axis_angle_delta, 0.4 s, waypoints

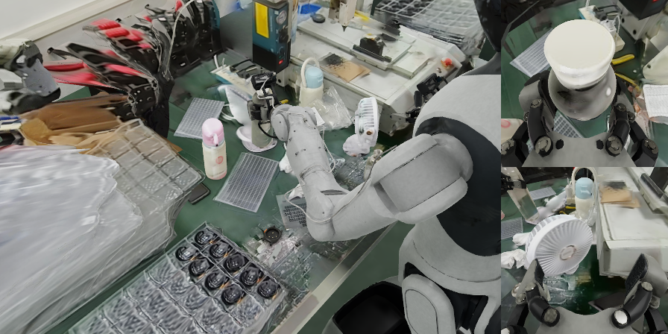R 359 -244 195, 96 15 -25, 15 -99 1, 120. L 646 68 161, 88 -23 -42, -25 -97 0, 74. Camera -245 772 1075, 55 -41 -72, -60 -80 0

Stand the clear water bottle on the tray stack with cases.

left position: 0.1 0.2 1.8; rotation: -0.42 -0.91 0.02 0.9; gripper: 3.4
